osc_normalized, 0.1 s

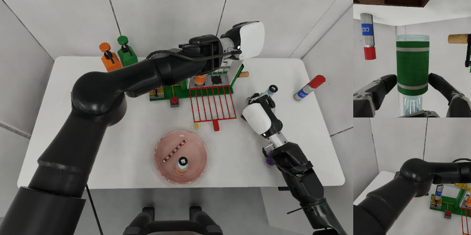R 475 -335 137, 82 -56 -13, 57 82 1, 41, tips 4 117 185, 6 181 179, 0 118 110, -25 125 117, -49 124 113. L 590 -197 265, 71 7 -70, 10 -99 0, 36, tips 5 122 190, 5 176 186, 10 119 114, 34 124 118, 58 125 113. Camera 151 2 717, 40 -3 -92, -2 -100 3

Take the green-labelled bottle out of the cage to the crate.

[-0.002, -0.010, -0.018, 0.007, 0.005, -0.008, 1.00, 0.000, 0.000, 0.000, 0.000, 0.000, 0.000, 0.000, 0.000, 0.000, 0.000, 0.000, 0.000, 0.000, 0.000, 0.000, 0.000, 0.000, 0.000, 0.000, 0.000, 0.000, 0.12, 0.000, 0.000, 0.000, 0.000, 0.000, 0.000, 0.000, 0.000, 0.000, 0.000, 0.000, 0.000, 0.000, 0.000, 0.000]
